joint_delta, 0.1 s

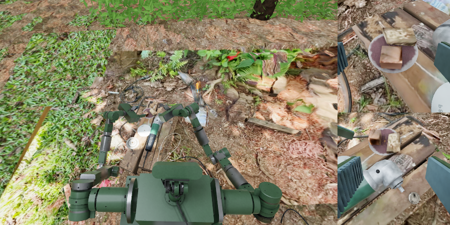R joints 149 -104 -114 -70 20 86 -4, 614 60 161, 52 43 -74, 65 -76 1, 64. L joints -116 -88 97 -95 -40 76 36, 670 234 85, 52 -63 -57, -77 -64 0, 86. Camera -158 40 1267, 57 -1 -82, 1 -100 2

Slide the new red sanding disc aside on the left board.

R500500500500500500500499 L500500501503498502506499
